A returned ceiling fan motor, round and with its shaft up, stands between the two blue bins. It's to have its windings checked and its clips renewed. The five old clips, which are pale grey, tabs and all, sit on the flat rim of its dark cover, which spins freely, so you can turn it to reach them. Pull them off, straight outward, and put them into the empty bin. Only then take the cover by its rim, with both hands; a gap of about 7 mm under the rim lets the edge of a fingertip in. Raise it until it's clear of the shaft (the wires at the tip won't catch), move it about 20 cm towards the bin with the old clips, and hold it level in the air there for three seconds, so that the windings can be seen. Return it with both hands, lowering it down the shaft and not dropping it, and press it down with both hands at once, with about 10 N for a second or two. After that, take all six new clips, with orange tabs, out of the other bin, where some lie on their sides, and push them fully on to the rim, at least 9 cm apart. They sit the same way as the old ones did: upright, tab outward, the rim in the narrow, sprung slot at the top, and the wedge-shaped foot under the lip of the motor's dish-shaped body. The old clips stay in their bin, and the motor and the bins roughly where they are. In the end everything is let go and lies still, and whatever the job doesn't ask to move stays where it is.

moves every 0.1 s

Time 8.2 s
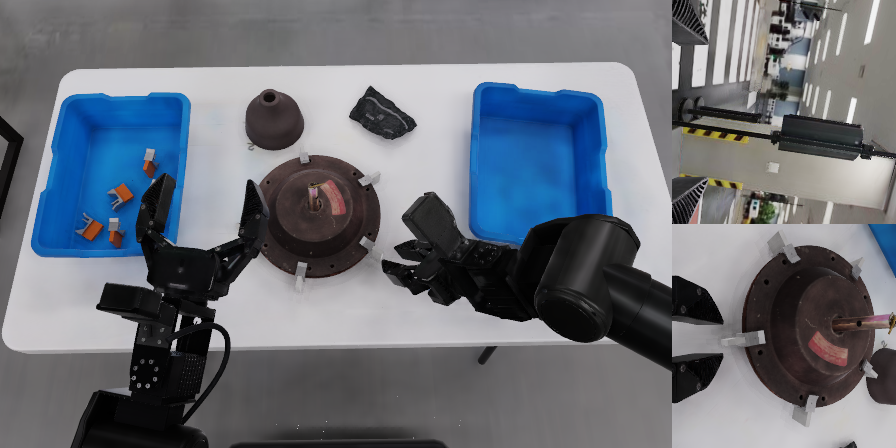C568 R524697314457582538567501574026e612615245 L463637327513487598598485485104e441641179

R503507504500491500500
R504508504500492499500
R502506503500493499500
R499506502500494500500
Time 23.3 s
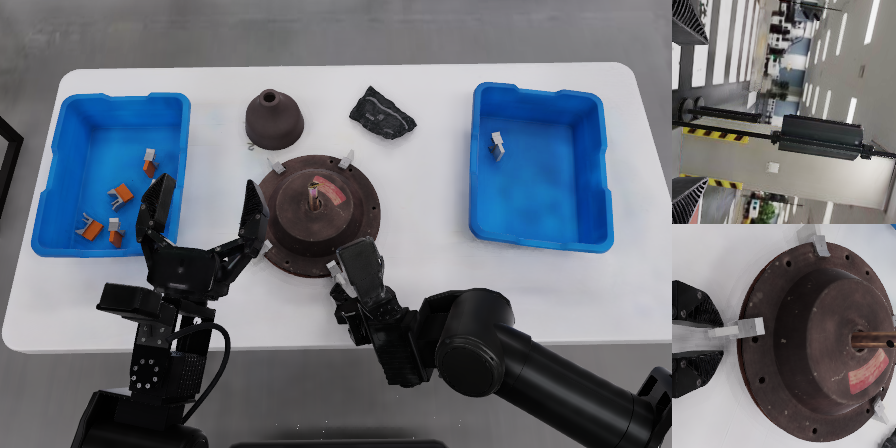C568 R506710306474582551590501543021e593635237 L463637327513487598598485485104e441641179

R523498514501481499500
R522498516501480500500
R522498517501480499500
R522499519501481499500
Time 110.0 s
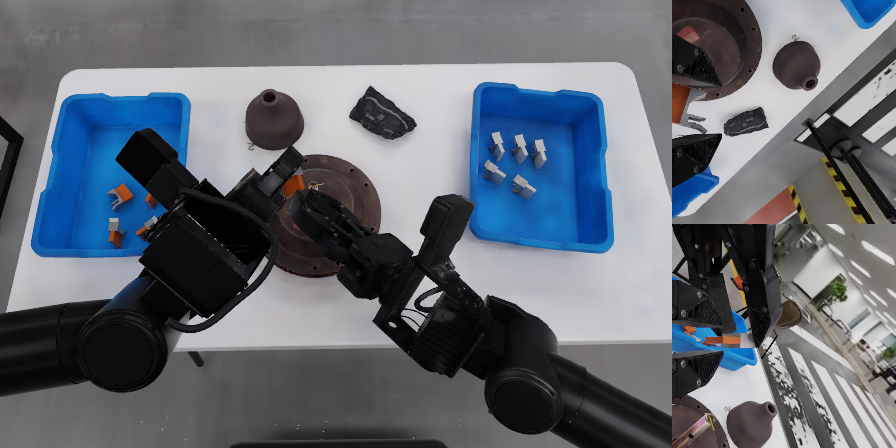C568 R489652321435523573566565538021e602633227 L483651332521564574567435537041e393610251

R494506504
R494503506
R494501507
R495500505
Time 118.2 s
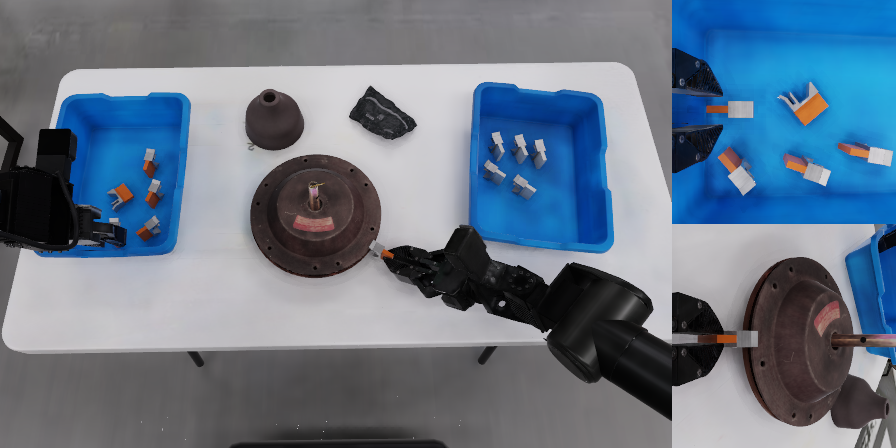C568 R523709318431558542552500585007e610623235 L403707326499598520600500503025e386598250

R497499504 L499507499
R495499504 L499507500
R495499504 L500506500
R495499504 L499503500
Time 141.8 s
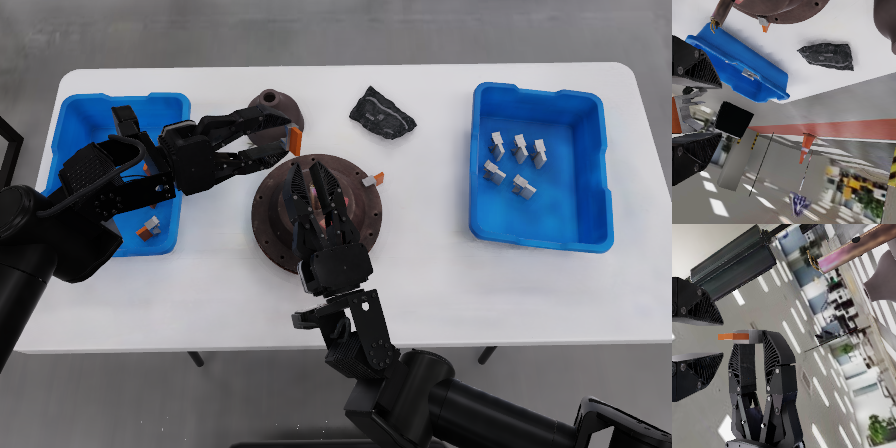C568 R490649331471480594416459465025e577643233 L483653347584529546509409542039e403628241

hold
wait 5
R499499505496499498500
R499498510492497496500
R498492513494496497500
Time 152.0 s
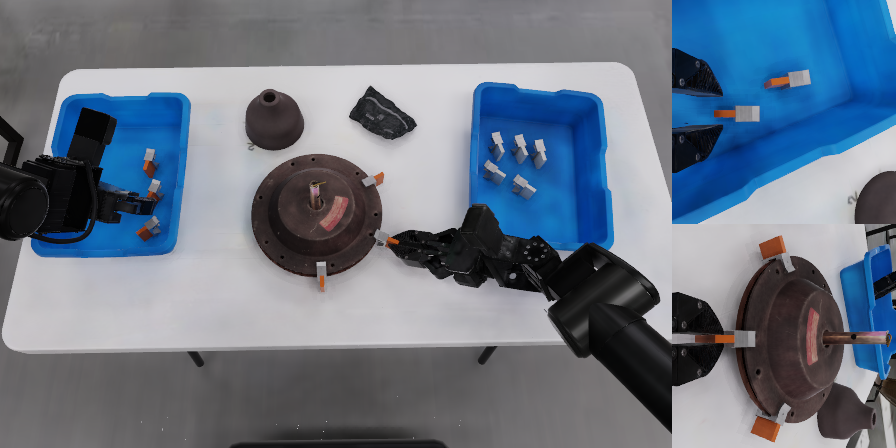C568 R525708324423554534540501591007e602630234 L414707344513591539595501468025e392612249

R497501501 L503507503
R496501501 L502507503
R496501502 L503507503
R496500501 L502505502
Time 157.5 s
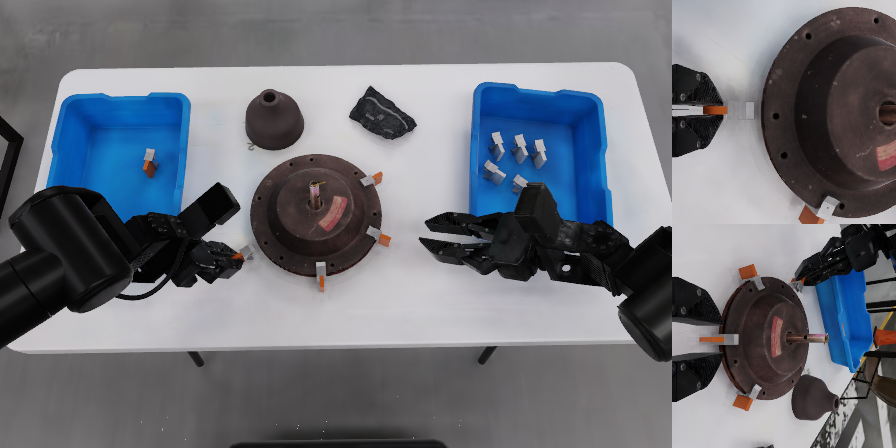C568 R535684320423555534541500591024e619616227 L457709317533591523555500417007e391613245

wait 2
L503500501
L506500502
L507500503
L506500504
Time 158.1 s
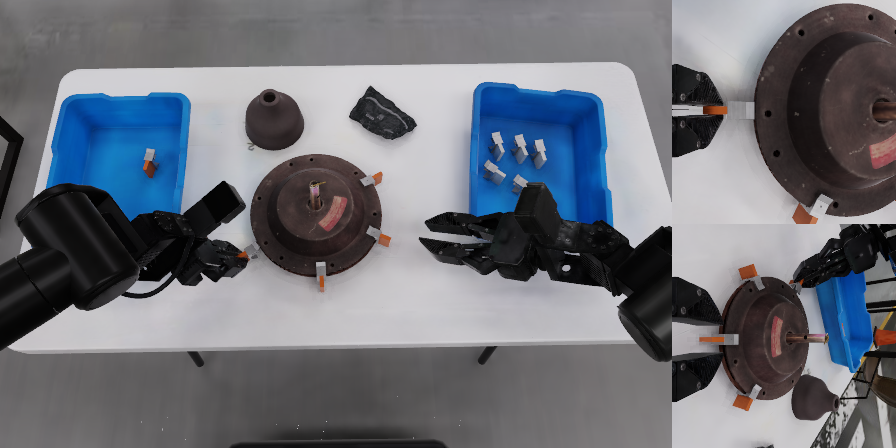C568 R535684320423555534541500591024e619616227 L459709318534591523555500417007e392614246

L505500503
L505499504
L505499504
L505499504
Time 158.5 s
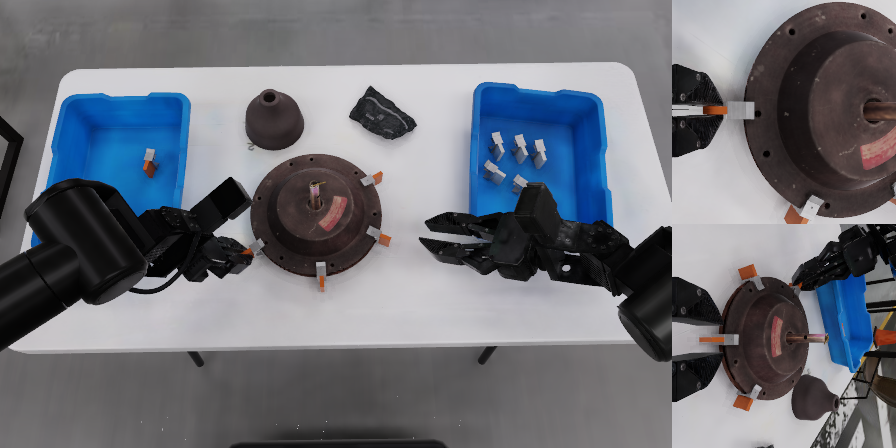C568 R535684320423555534541500591024e619616227 L461709319534591523555500417007e394614248

L505500504
L505500504
L505499503
L507498504
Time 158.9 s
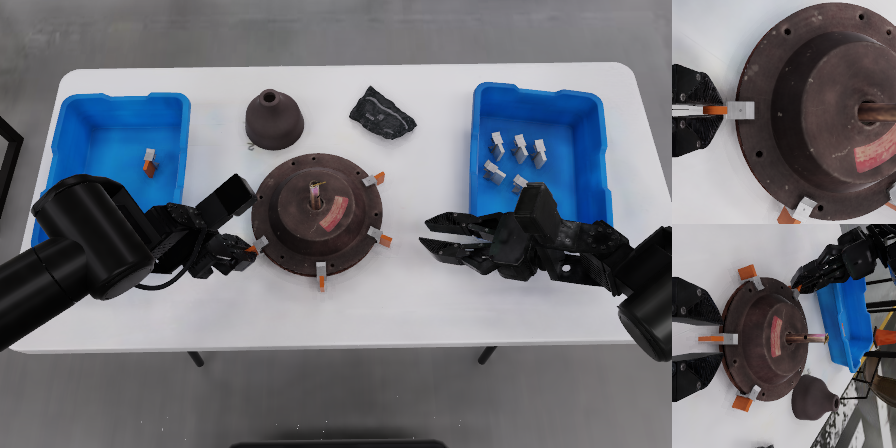C568 R535684320423555534541500591024e619616227 L463709320533591523555500417007e395615249

L507498504
L504499503
L503499502
L503498502
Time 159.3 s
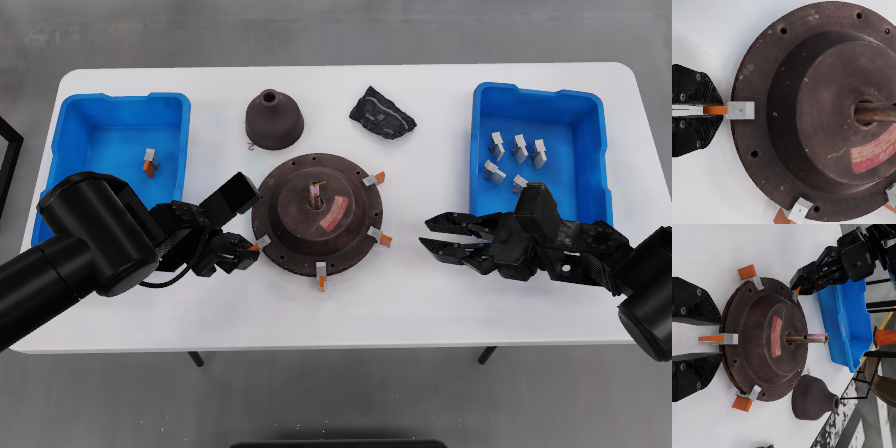C568 R535684320423555534541500591024e619616227 L463709321533592522556500417007e396615250

L503498502
L503498502
L503498501
L500500500
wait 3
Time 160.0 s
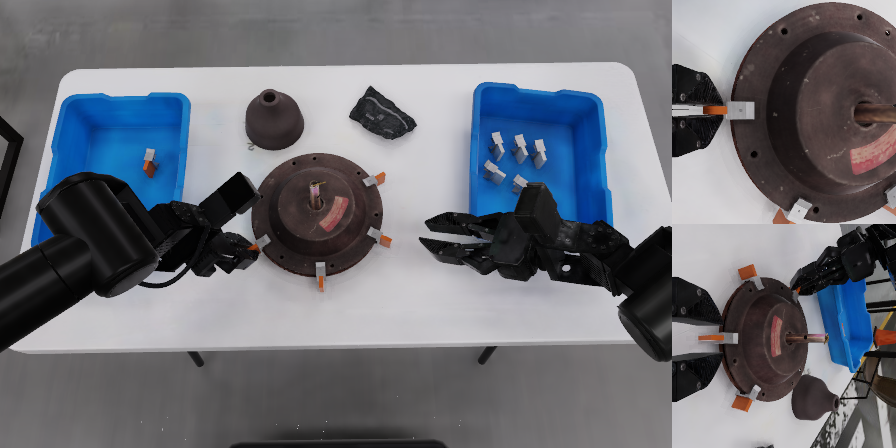C568 R535684320423555534541500591024e619616227 L463709321533592523555500417007e396615250

hold
L501499497500499500494
L502498495499497500494
L507498488499491500494
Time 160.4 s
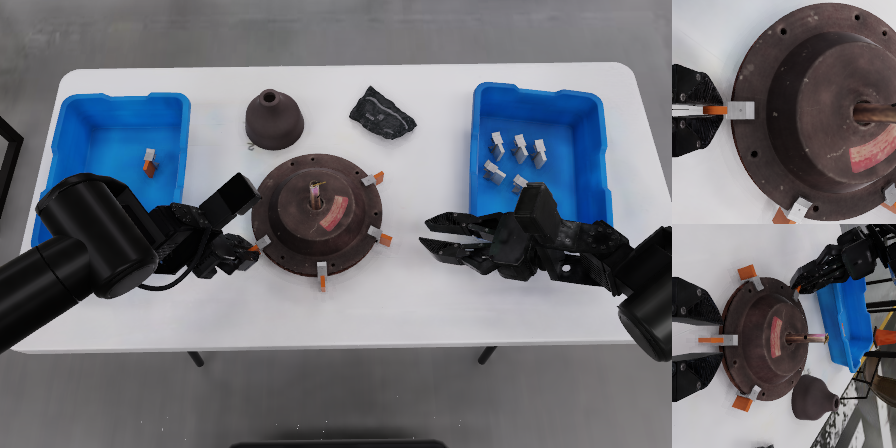C568 R535684320423555534541500591024e619616227 L464708320532592524559501419007e397617248

L511500484500485500494
L517501479499483499494
L519500480499481499494
L520500482499481499494
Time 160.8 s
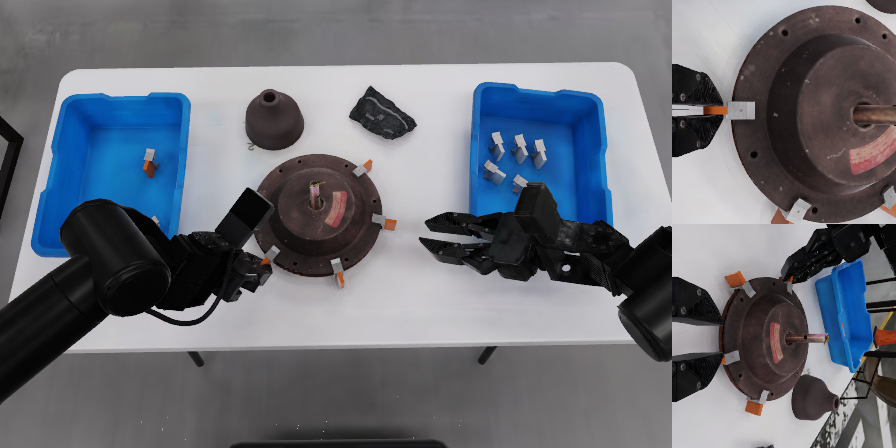C568 R535684320423555534541500591024e619616227 L469708314525592531576501435007e400625243

L521501483500481499494
L522501485500481499494
L523500486499481499494
L523500489499481499494
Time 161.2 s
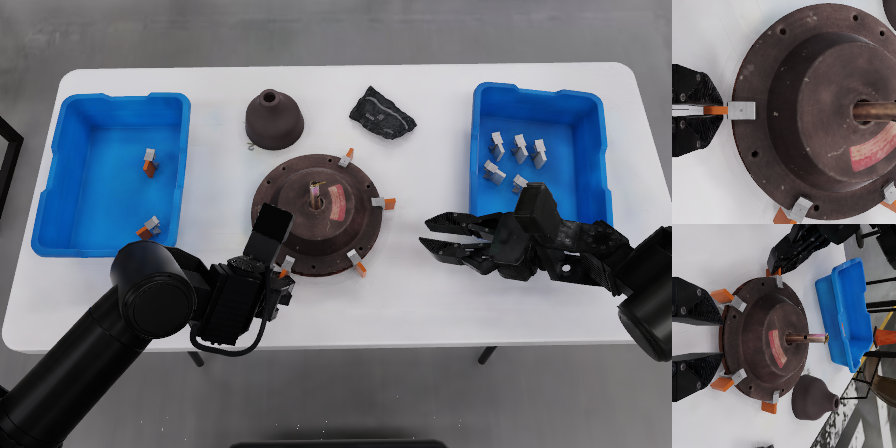C568 R535684320423555534541500591024e619616227 L479708308514592538592501462007e414638232

L524501490499481499494
L524501492500480499494
L525501493500481499494
L523501496499482499494
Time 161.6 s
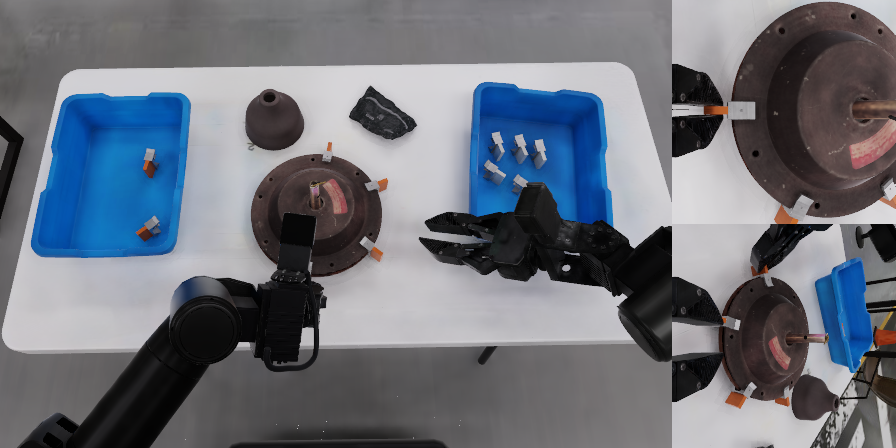C568 R535684320423555534541500591024e619616227 L487708305505591541599501486007e427645225

L522502497499483499494
L516502499500487500494
L511501500500492500494
L504501501499496500494e498499508
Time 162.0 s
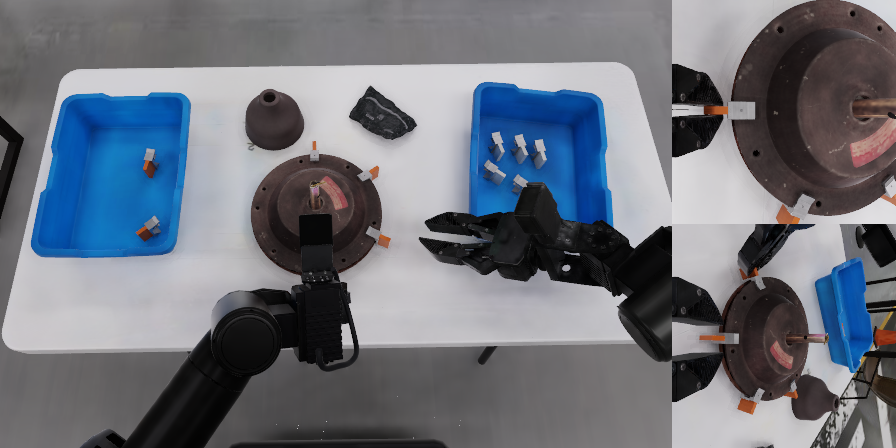C568 R535684320423555534541500591024e619616227 L495708305498591540600499506007e438647222

L501501502e491497512
L498501502
L498500502
L498500501500500501519
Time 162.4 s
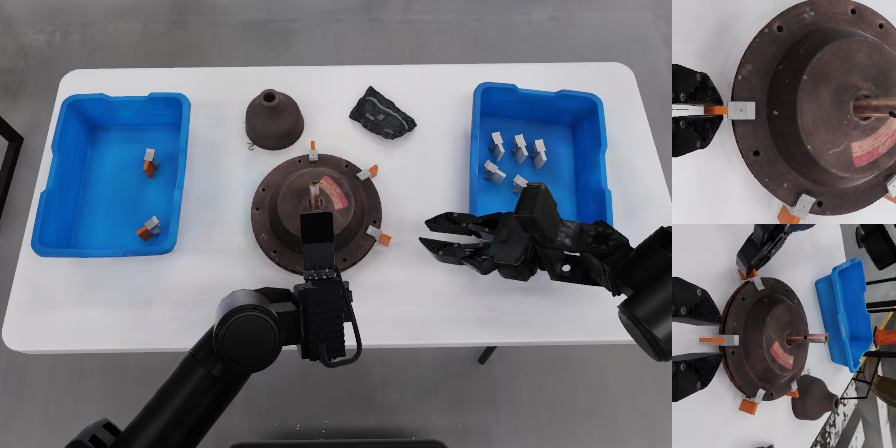C568 R535684320423555534541500591024e619616227 L495708305498592540600500507008e437647225

L498500501500500501519
L499500501500501501516
L499501500500501500506
hold
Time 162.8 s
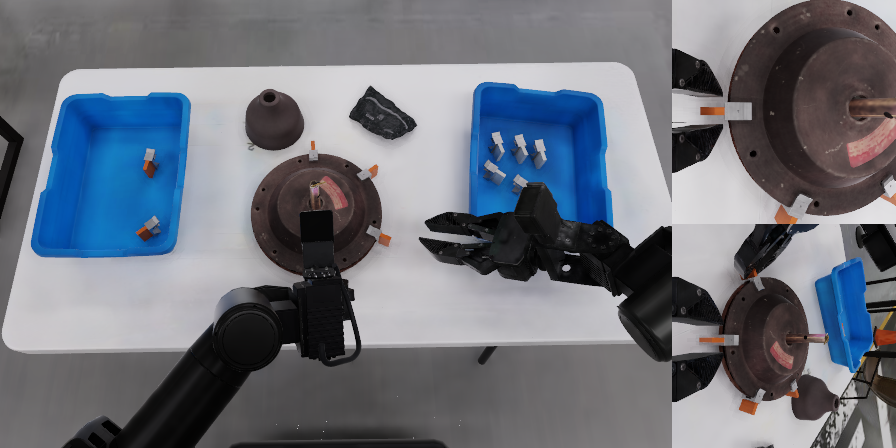C568 R535684320423555534541500591024e619616227 L495708306497592540600500507024e436647225

hold
hold
hold
L501497495
L501493491
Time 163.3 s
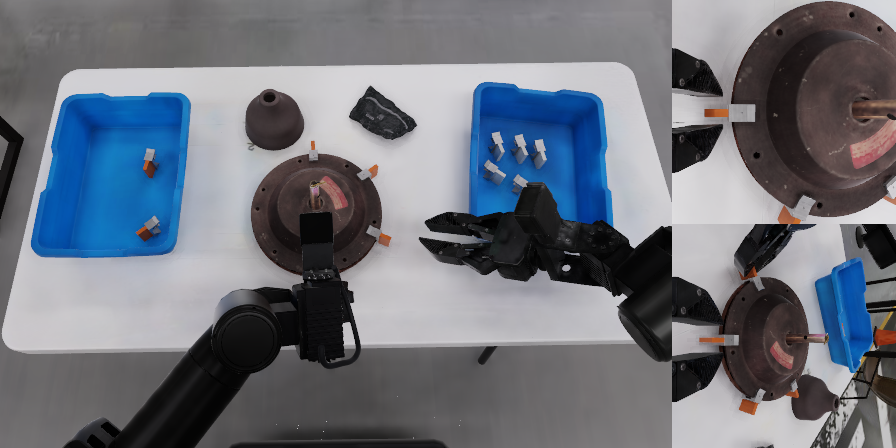C568 R535684320423555534541500591024e619616227 L494707305497592540600500506025e436647224

L499482489
L496474489
L485477503501501500500e480496506
L475485515e472492515
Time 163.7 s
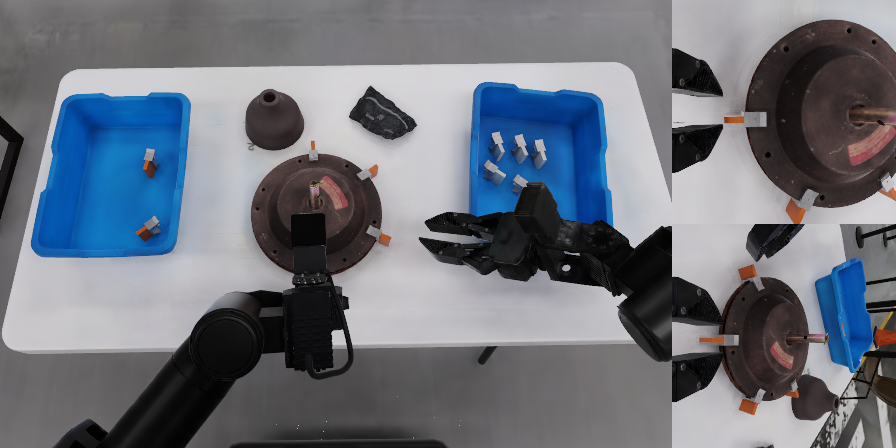C568 R535684320423555534541500591024e619616227 L491700302498592539600500505025e432646224

L471489521502501501500
L474490520501502500500
L472492521
L468492525501501500500
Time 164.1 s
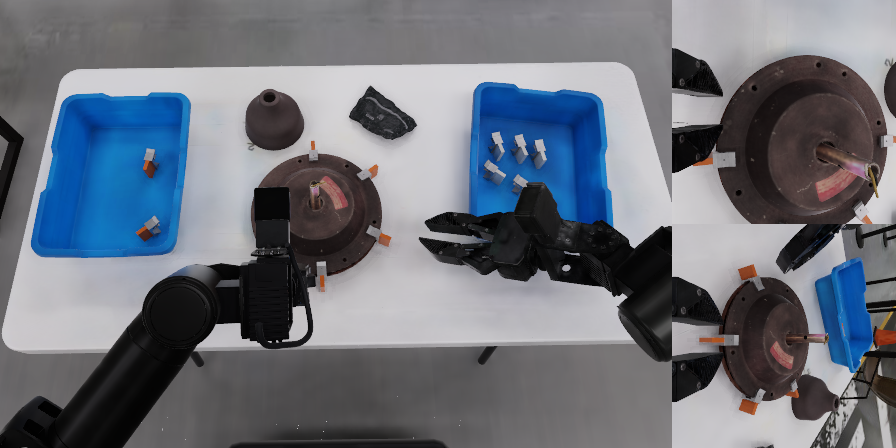C568 R535684320423555534541500591024e619616227 L480697309499592539600500502025e423643229

L480495515
L479495515501501501500
L476495517
L467492524501501501500
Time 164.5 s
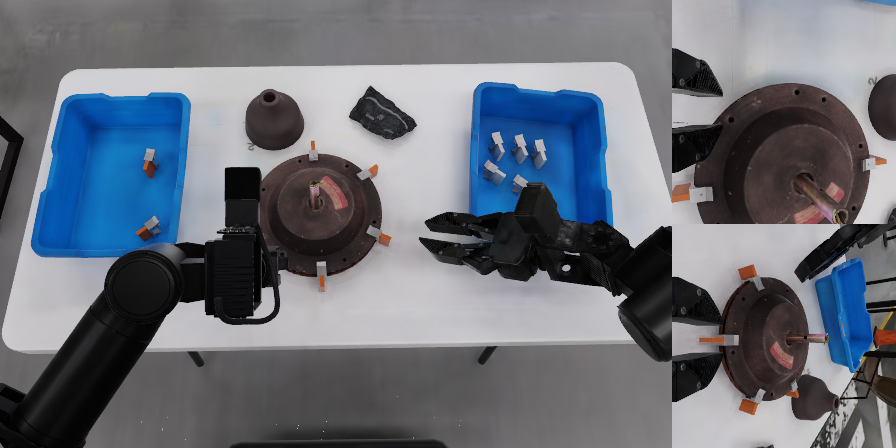C568 R535684320423555534541500591024e619616227 L470695316500592540600500500025e417639233

L481495515e484489511
L480495516e483488510
L476495518500502500500
L467493523501502500500
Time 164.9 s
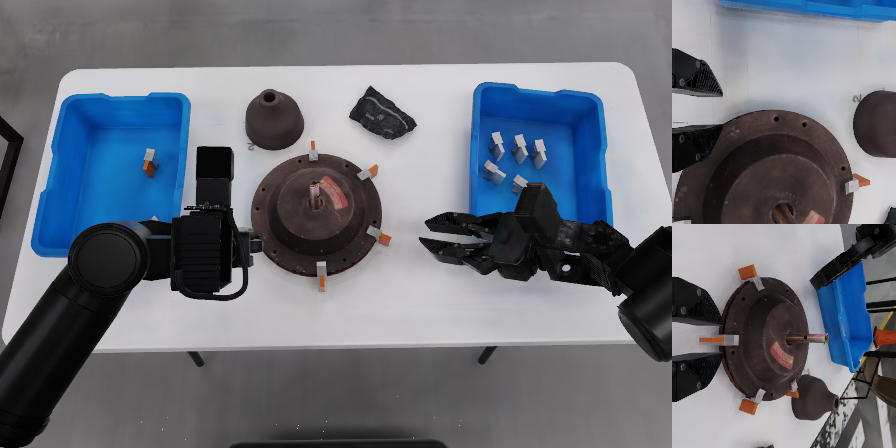C568 R535684320423555534541500591024e619616227 L462693321500592540600500498025e411635237

L480494515
L480495514
L476495517500502500500
L466492523
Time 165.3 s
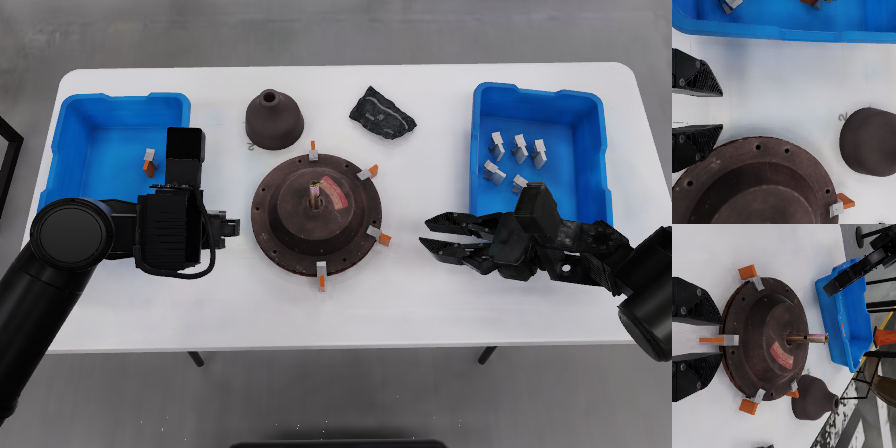C568 R535684320423555534541500591024e619616227 L452691328502592540600500495025e405630240

L479494516
L480495515500501500500
L476496518500503500500
L465494523
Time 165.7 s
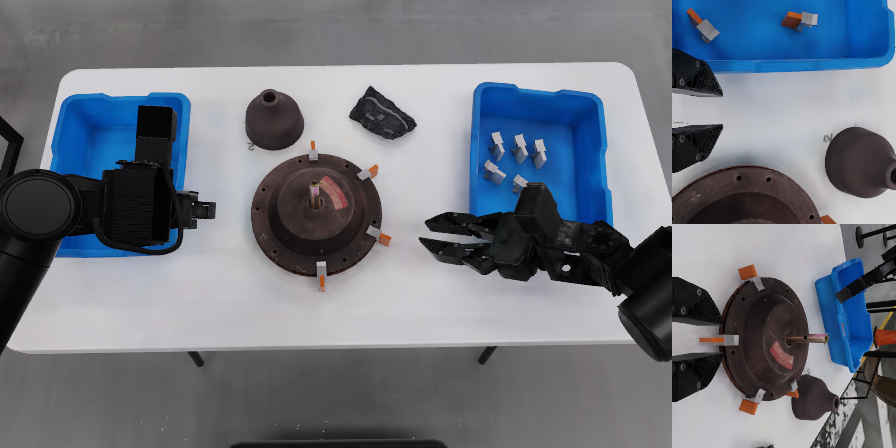C568 R535684320423555534541500591024e619616227 L444690333503592540600500493025e402626243

L480495514
L480497514500501500500
L476499518
L466498522501501501500
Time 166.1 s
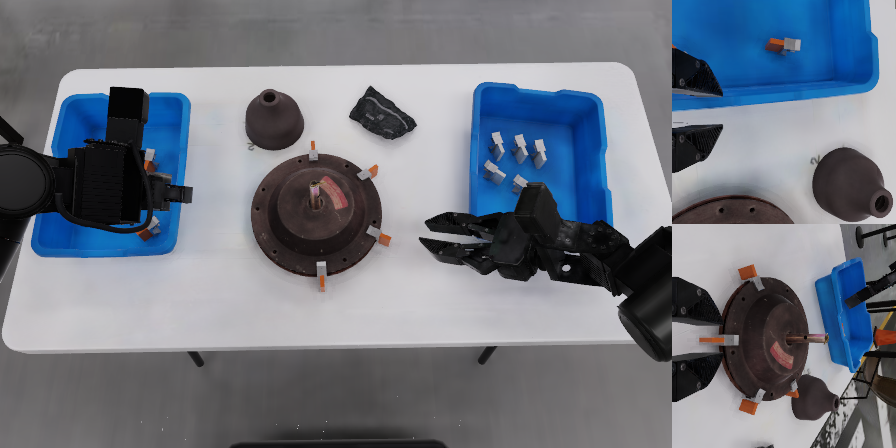C568 R535684320423555534541500591024e619616227 L432689341504592540600500491025e399620247

L481499513
L481501512
L476505517499502500500
L467505521
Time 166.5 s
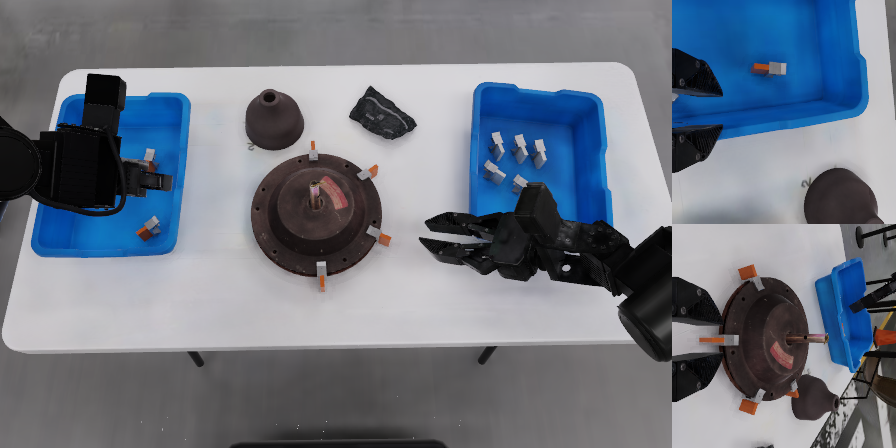C568 R535684320423555534541500591024e619616227 L425691346505592540599500489025e398616250

L472508519500501501500
L478511516
L483510512500501500500
L487508511
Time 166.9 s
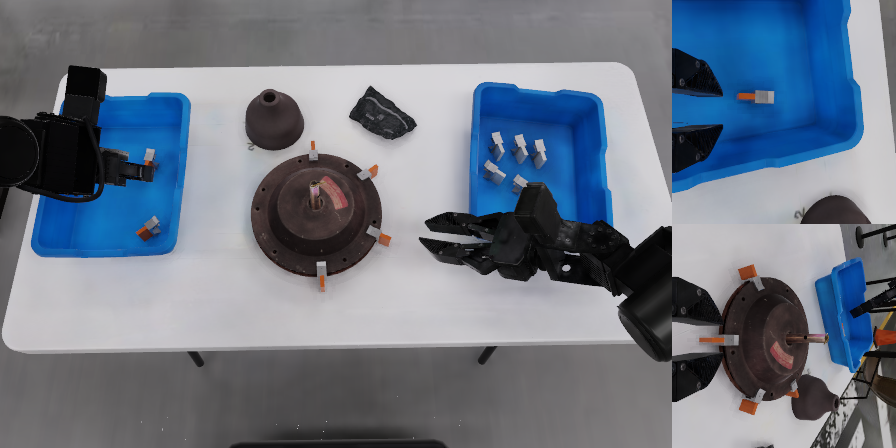C568 R535684320423555534541500591024e619616227 L414695353505592540599500487025e398612255

L489506509
L495503506
L498504505500501500500
L500505506
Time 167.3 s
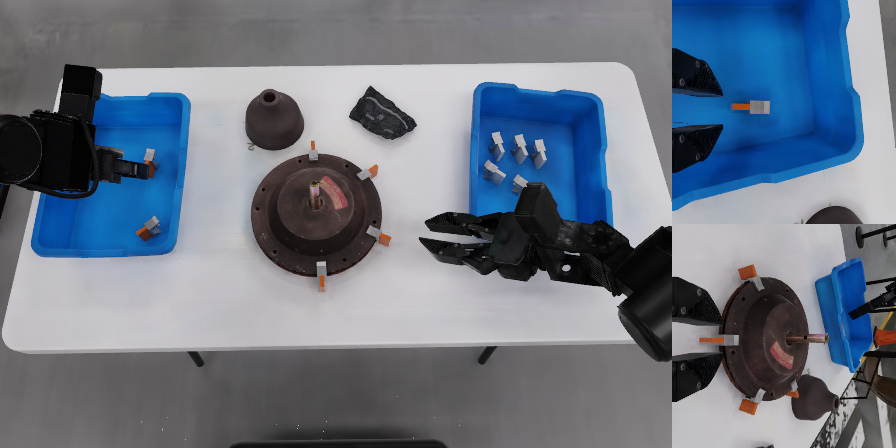C568 R535684320423555534541500591024e619616227 L412697355505592539599500487025e399611257

L499506505
L499505505
L499505505
L499505505
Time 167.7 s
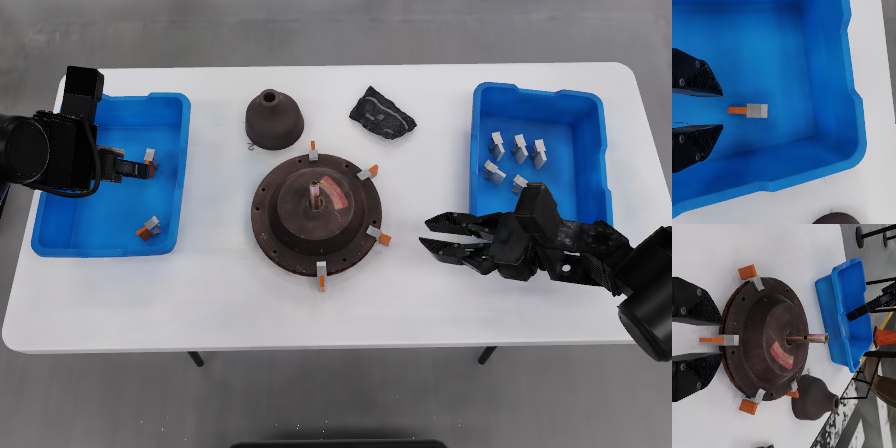C568 R535684320423555534541500591024e619616227 L411700356505592539599500486025e401611259

L500504504
L500501502
L501499502
L501498502
L501498502
L501499502
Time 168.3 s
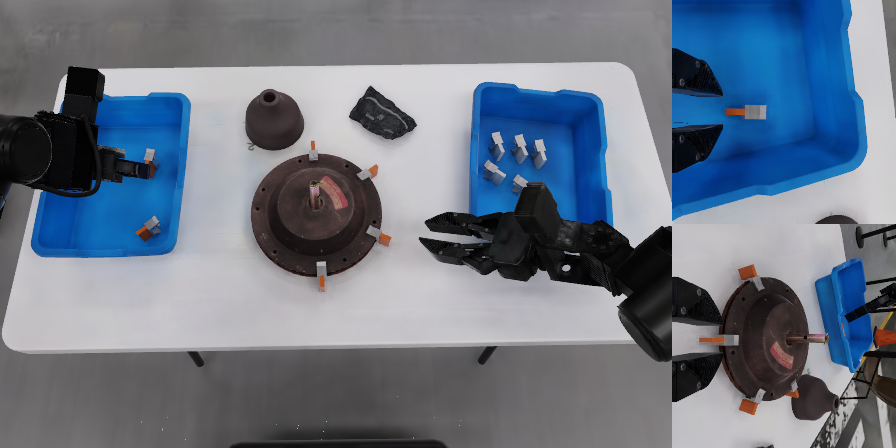C568 R535684320423555534541500591024e619616227 L411701357505592539599500486025e401611259

hold
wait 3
L500505503501501500500
L501511505
L501516505
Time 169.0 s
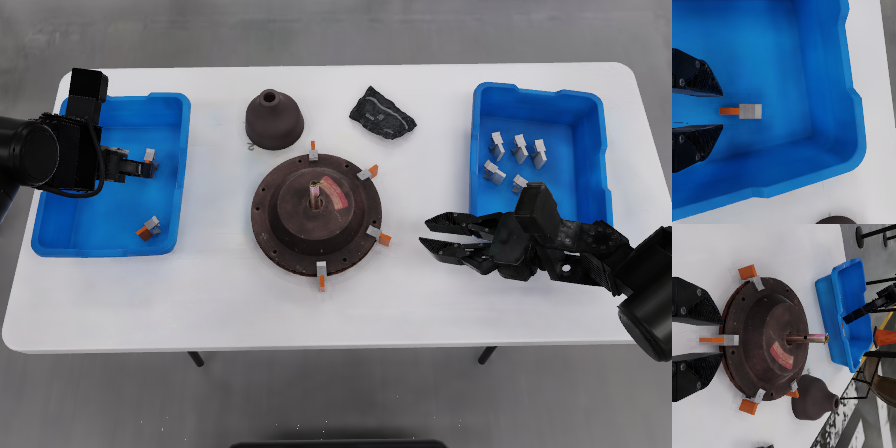C568 R535684320423555534541500591024e619616227 L411703359506591541599500485025e403612261

L501516506499501500500
L500516506
L499515506
L499512504
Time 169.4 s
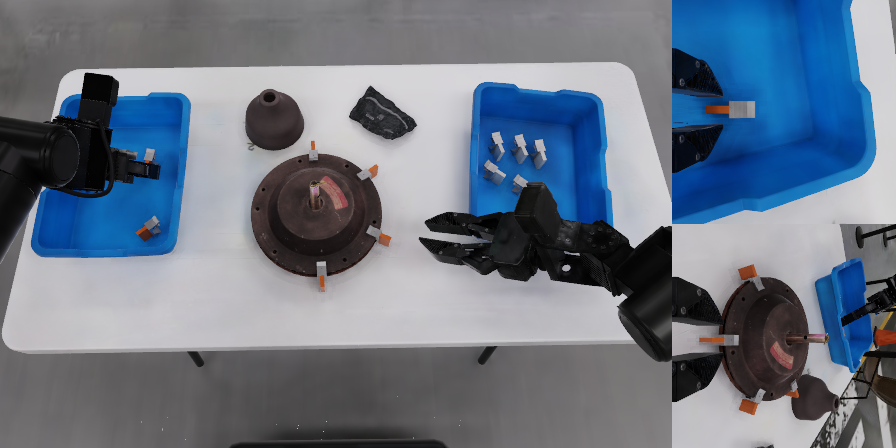C568 R535684320423555534541500591024e619616227 L412710361506592540599500484025e409612264

L499509503
L499504502500500500475
L499501500500500500475
L499500500500500500484
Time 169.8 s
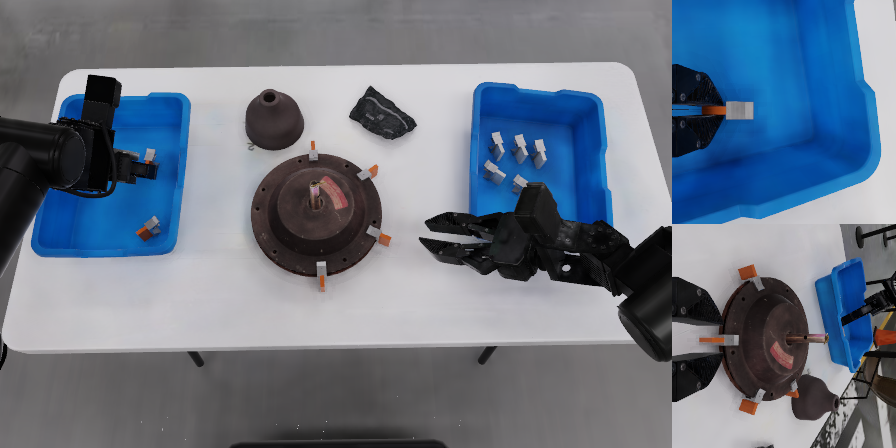C568 R535684320423555534541500591024e619616227 L412711362506592540599500484007e411612266

L499500500500499500494
L499500500500499500494
L500500499500500500494
L500493498
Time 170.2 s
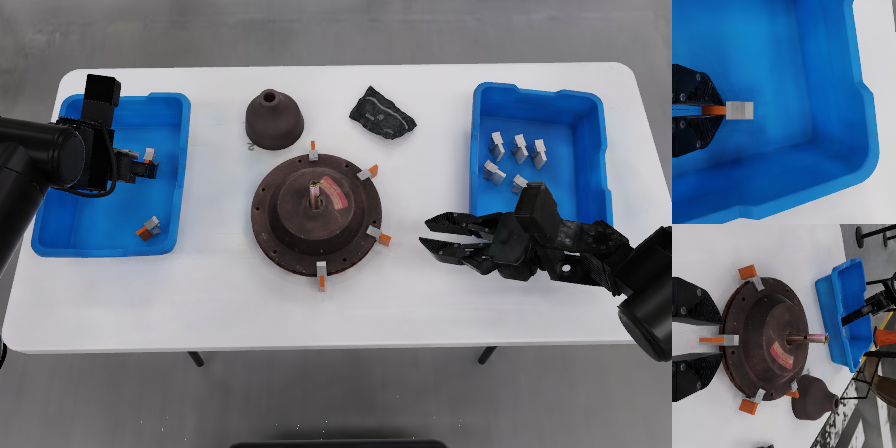C568 R535684320423555534541500591024e619616227 L412711362506592540599500485007e410612265

L500487497
L506474493501503500494
L514466487501507500494
L520460482501510500494
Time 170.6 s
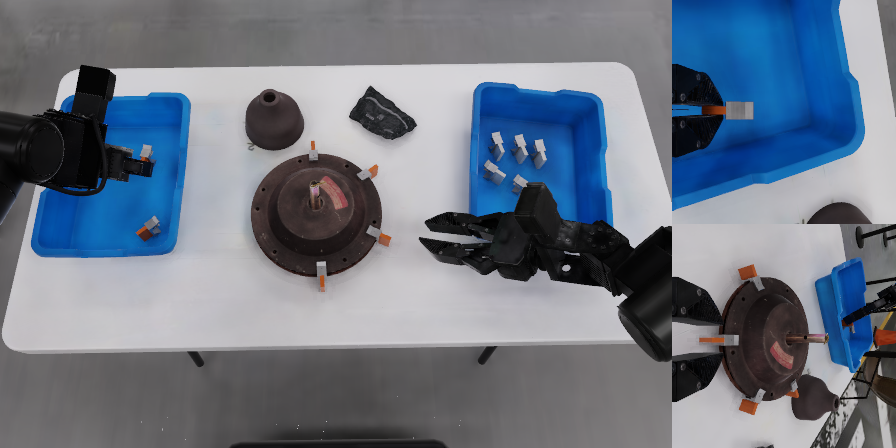C568 R535684320423555534541500591024e619616227 L415700357508592539598500479007e402610260

L525458479500512500494
L526463476500513500494
L528467475501513500494
L527483473501511500494
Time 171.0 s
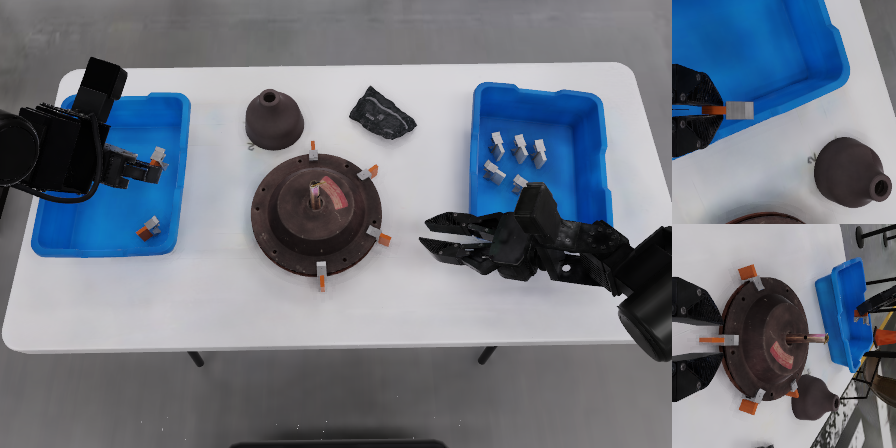C568 R535684320423555534541500591024e619616227 L424687349515592537593500464007e393607254

L526494474501509500494
L524500473500508501494
L524502474500508501494
L525505474500509500494
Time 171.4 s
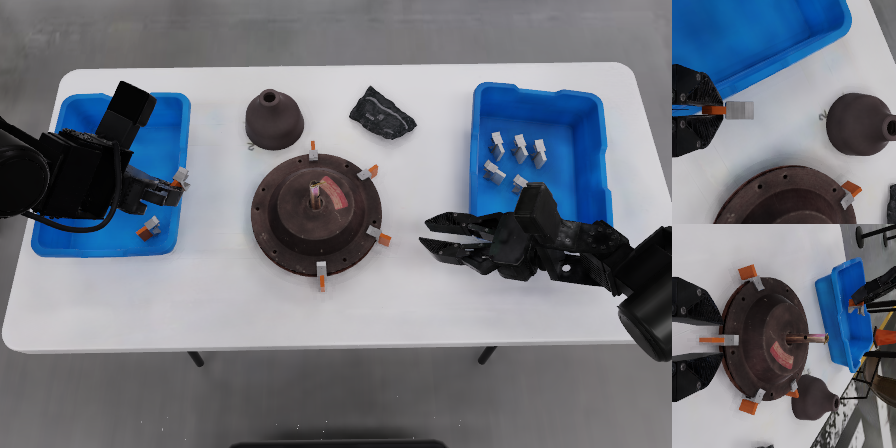C568 R535684320423555534541500591024e619616227 L436686337519591536588500452007e390608249

L523506475500508500494
L522511476500508500494
L521517475500508500494
L520519474499508500494
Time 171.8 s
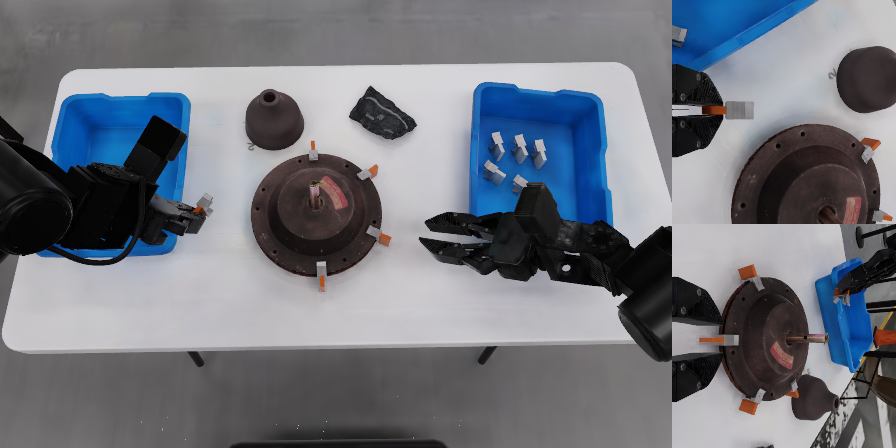C568 R535684320423555534541500591024e619616227 L445691328523591533582500442007e389609245

L520519475499508500494
L521519476500508500494
L521519474500508500494
L519518477499508500494
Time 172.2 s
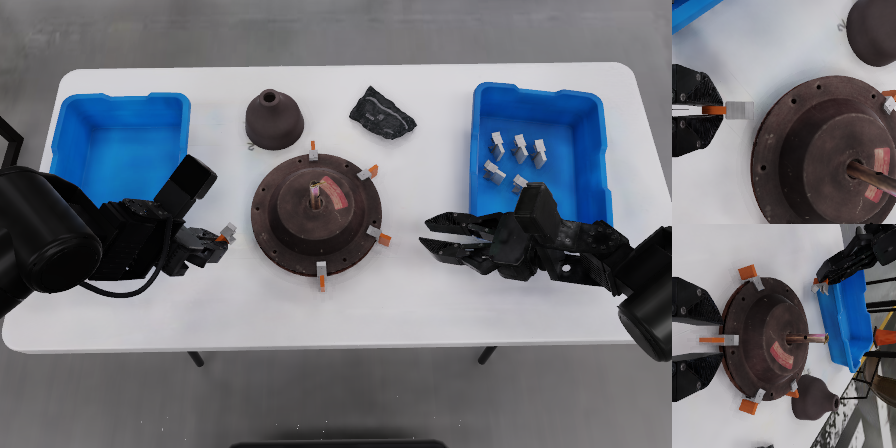C568 R535684320423555534541500591024e619616227 L453698319527591531575501433007e389612243

L515517481499507500494
L514514485500505500494
L512512487500504500494
L510509490500504500494
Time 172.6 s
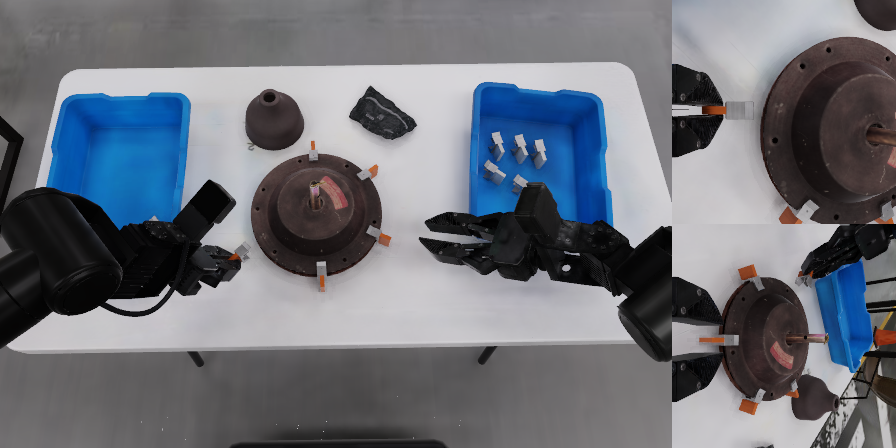C568 R535684320423555534541500591024e619616227 L457703314528592529570501428007e390614242

L507505494
L506505497500502499494
L504506499
L503508498499502500494
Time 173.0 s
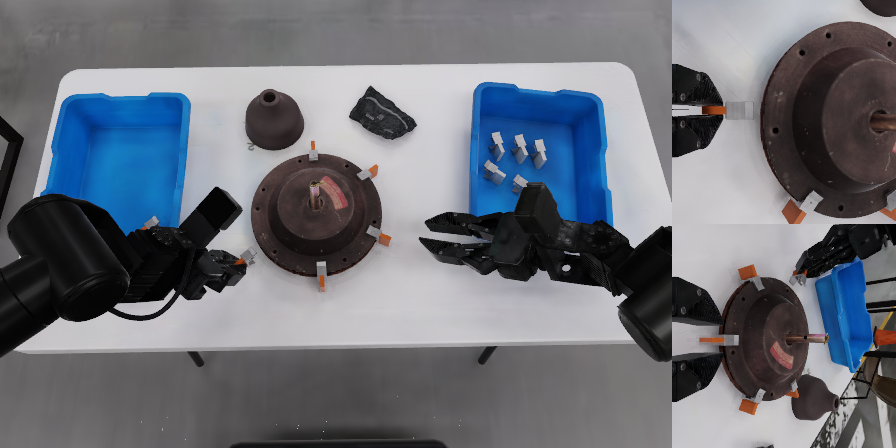C568 R535684320423555534541500591024e619616227 L459706313530591527567500426007e390614242

L503508498
L503507500500502500494
L503507500
L502504500
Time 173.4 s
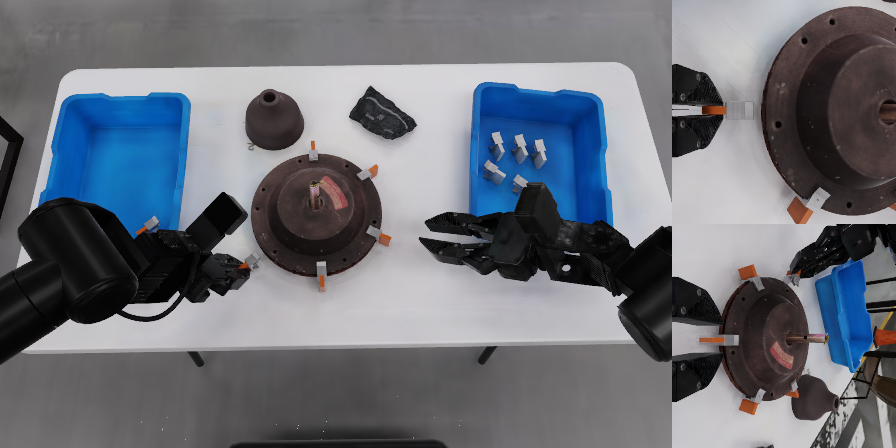C568 R535684320423555534541500591024e619616227 L460708312531592526566500425007e391615243

hold
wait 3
L502500502
L504501504501501500494
L505500505
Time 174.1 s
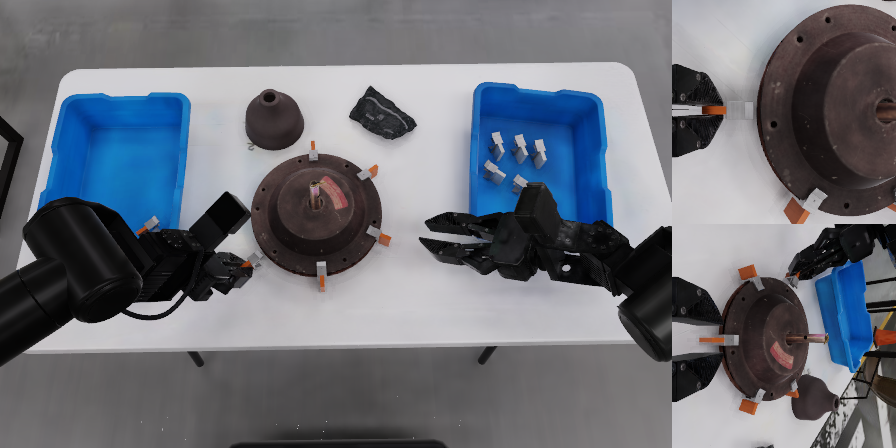C568 R535684320423555534541500591024e619616227 L461709313531591527565500424007e392616243

L506500505
L505499504
L504500504
L504500505
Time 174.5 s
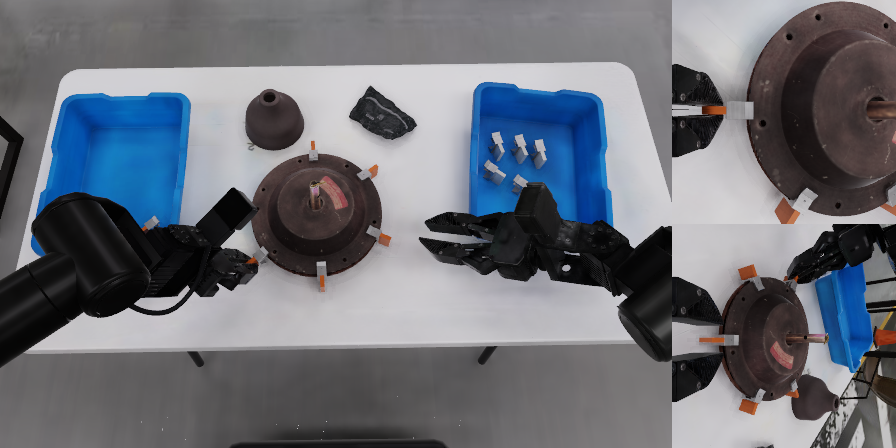C568 R535684320423555534541500591024e619616227 L464709315531591527565500424007e394617245

L504499504
L504499504
L505499505
L504499504
